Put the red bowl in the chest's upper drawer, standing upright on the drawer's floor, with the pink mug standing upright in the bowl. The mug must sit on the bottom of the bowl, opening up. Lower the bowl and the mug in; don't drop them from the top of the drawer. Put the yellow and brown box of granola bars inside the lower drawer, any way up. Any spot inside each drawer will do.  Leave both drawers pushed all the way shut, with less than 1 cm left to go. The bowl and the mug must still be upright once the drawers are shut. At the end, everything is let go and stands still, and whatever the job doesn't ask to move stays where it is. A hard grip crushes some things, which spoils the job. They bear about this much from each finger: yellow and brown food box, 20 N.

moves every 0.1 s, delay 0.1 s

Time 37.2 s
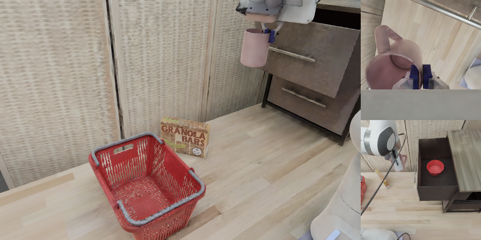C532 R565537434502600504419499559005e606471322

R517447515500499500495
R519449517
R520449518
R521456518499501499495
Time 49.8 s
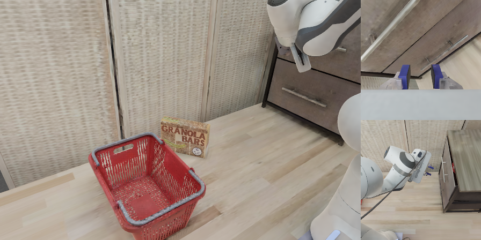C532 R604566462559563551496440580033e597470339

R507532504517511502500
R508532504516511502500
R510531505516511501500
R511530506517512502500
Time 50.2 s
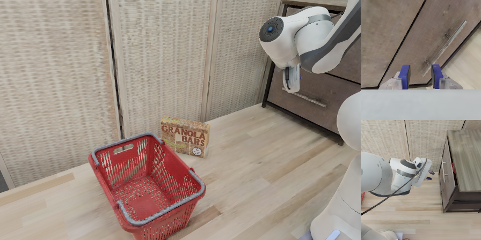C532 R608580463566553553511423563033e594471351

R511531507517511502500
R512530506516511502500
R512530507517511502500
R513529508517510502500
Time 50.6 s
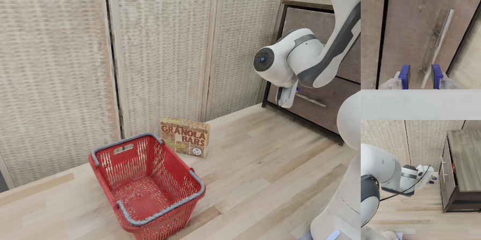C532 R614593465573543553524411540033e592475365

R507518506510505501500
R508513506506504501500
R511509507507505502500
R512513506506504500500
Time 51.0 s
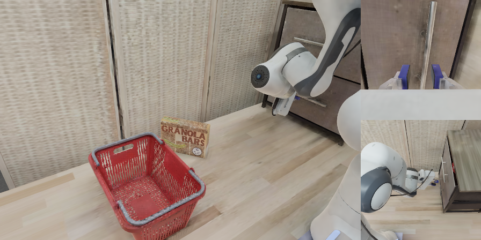C532 R618599467576539552529408526033e591480375

R509512507503502500500
R508505507502501500500
R509503507
R508506506502501500500
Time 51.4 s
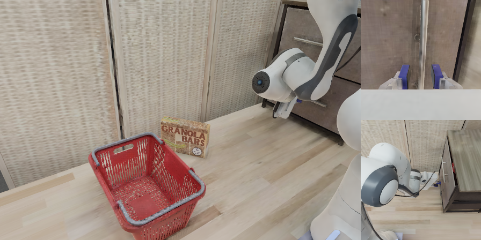C532 R622603470577537551529407523033e591483380

R505505505
R504502504
R505501503
R506502504
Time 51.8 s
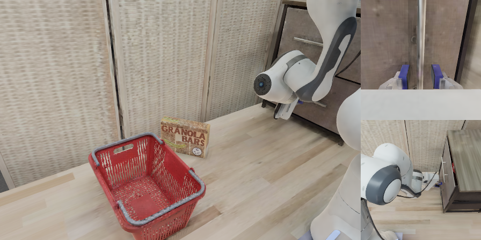C532 R623605471578536551530407521033e592484382

R506503505
R504502504
R501501502501500500474
R500500501501500500474
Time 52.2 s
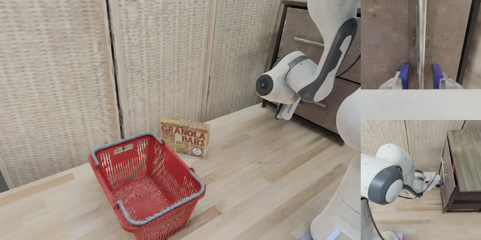C532 R625606472578537551530407521021e592485383

R500499501500500500486
R499498500
R499498500
R499498500
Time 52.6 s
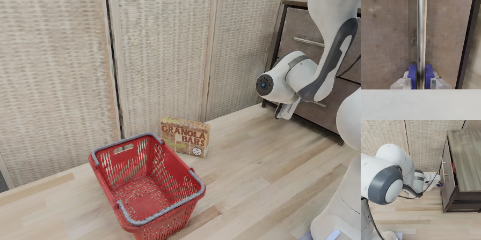C532 R625606472578537551530407521010e592484383

R499498500
R499498500
R499498500
R499498500
R500498500
R500498500
R500498500
R500498500
R493498496
R486498491
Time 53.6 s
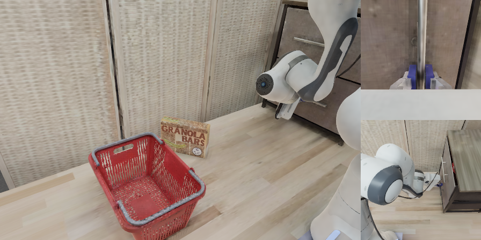C532 R624606472578537551530407521010e591484382

R476498484
R471498481
R470498480
R470498480
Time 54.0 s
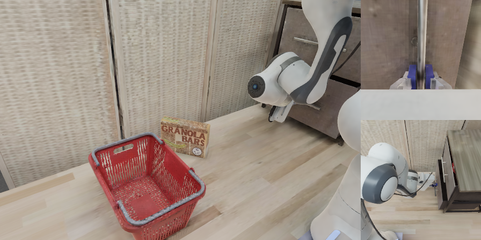C532 R613606464577537551530407522011e588482379

R471498481
R471498481
R471498481
R470498481
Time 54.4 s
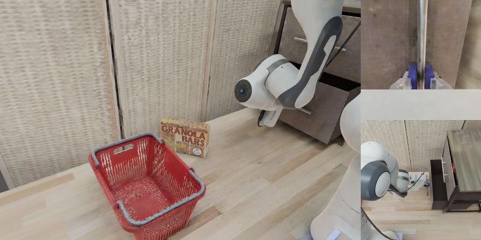C532 R601606456577537551530407522011e584481375

R470498480
R471498481
R483498489
R485498491
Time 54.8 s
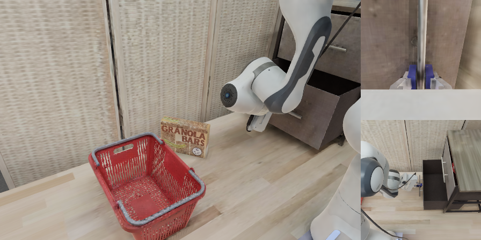C532 R590606448577537551530407522011e580480373

R486498491
R481498488
R487498492
R492498495
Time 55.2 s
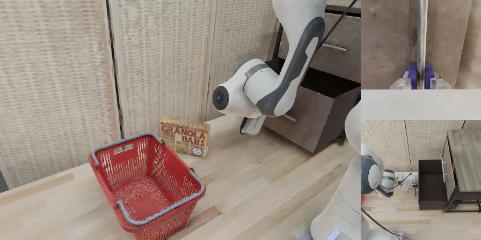C532 R584606444578537551530407522011e578480371

R494498496
R491498495
R492498495
R494498496
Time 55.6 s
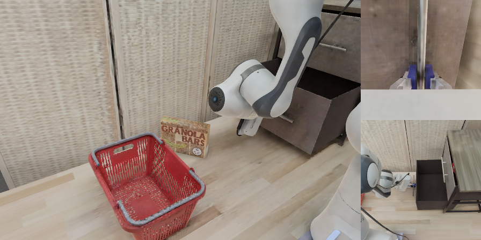C532 R582606443578537551530407522011e577480371

R494498497
R493498496
R495498497
R497498499501500499523
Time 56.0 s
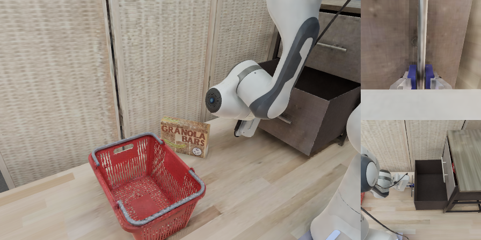C532 R579606441577537551530407522011e576480370

R499498500501500499523
R499500500501500500514
R500503499
R501503500
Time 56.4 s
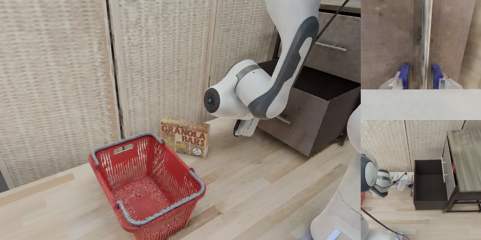C532 R579604441578536552529407522032e576480370

R500503501
R500503501
R500503501
R501503501
R501503501
R500503501
R500503501
R501503501
R501503500
R501503500
R501503500
R500503501
R500503501
R500503501
R500502501
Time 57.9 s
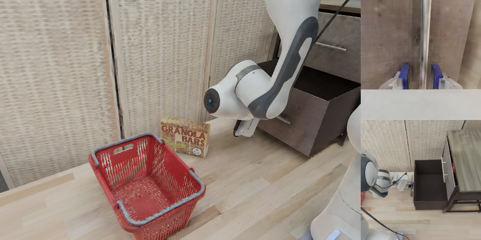C532 R579605441578536551529407521032e576480370

R501502501
R501502501
R500502501
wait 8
R494498496
R487496492500500501500
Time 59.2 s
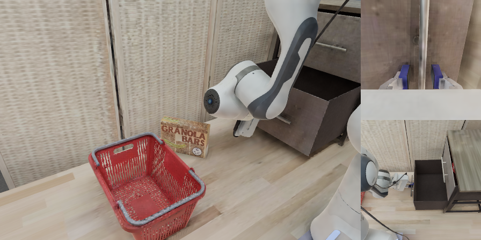C532 R578605441578536552529407521032e576479369

R476489488498500503500
R471483487496499504500
R465474490490497506526
R461471491487495508526
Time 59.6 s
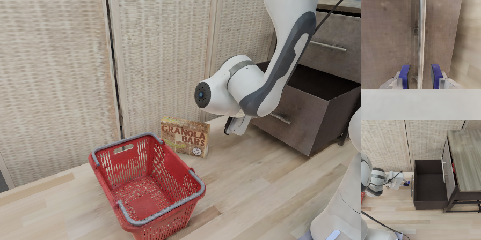C532 R567600437574544551533410528044e577477362

R463473493487495509513
R468480493487495507500
R470490493487495507500
R467490494487494509500
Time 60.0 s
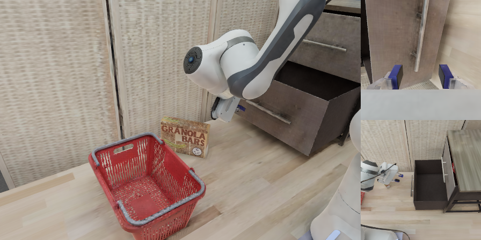C532 R552591435564561547541422547057e581473352

R466493493486493510500
R466497492486493510500
R465504493486493510500
R465508492485492511500
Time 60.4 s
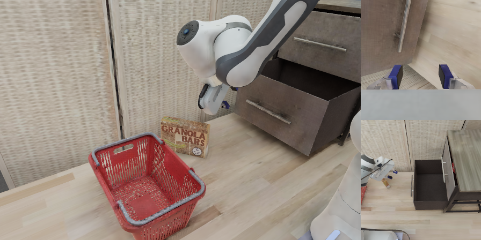C532 R537590432549578540545439565057e581472350

R465511493485492511500
R466511494486492511500
R465511494486492511500
R465511493486492512500
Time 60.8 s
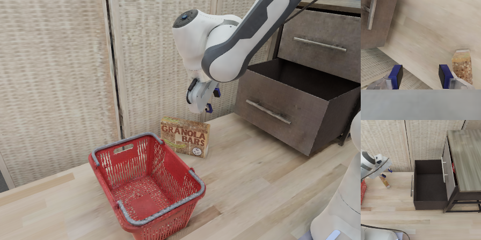C532 R523595430531591527544461581057e579473354

R465510494486492512500
R466510494487491512500
R479507497492495508500
R483506497493496507500
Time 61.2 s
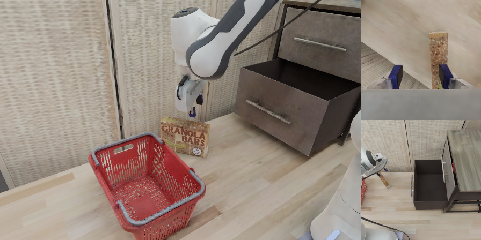C532 R510599428515598513539482590057e576475359

R482505496493495507500
R478506496492495507500
R485504498495496505500
R490504499496497504500
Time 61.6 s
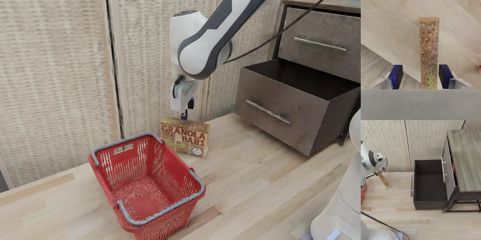C532 R504601427506600505534493594057e575477362

R492505498497498503500
R493507498498499502500
R493506499498499502500
R494504498
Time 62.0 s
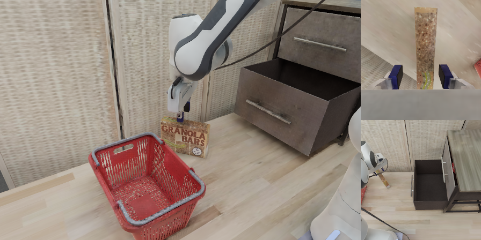C532 R502604426503600502533497594057e573478365

R494504499498499502500
R494505499498498502500
R495503499
R497500500
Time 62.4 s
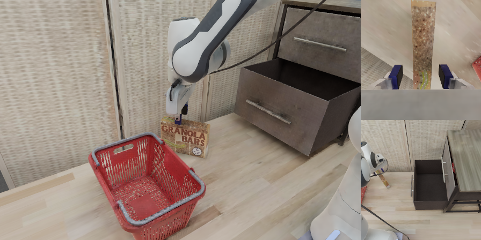C532 R500606426502600500531499595057e573479367

R498498499
hold
hold
hold
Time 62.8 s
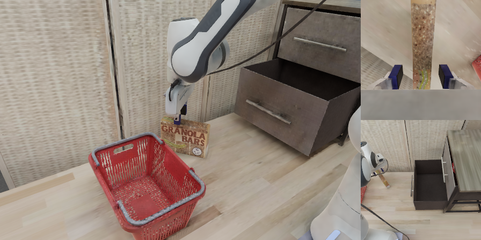C532 R499606426501600500531499595057e572480367

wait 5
R500503500
R500506500
R500508500
R499509501
R499509501
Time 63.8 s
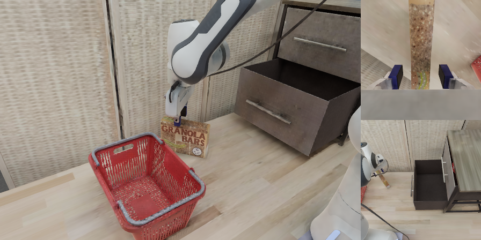C532 R500607425501600499531500595057e572480368

R499508501
R499508501
R499508501
R499508501
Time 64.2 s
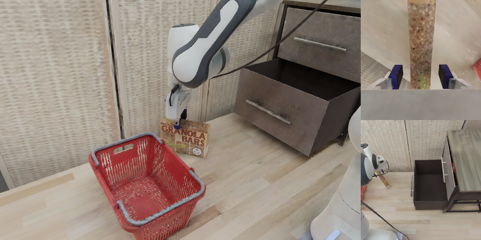C532 R500610425501600499531500595057e571481370

R499508501
R499508502
R499508502
R499508501501501500495
